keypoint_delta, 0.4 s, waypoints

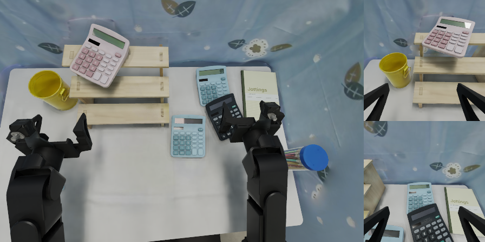R 199 447 172, -6 35 94, 100 -1 7, 99. L -255 455 128, -7 35 93, 100 1 7, 99. Camera 663, 8 96 27, 100 -8 0

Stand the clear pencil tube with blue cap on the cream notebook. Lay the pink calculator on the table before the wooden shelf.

R503506484506500502506501496 L496502505507490497518513502
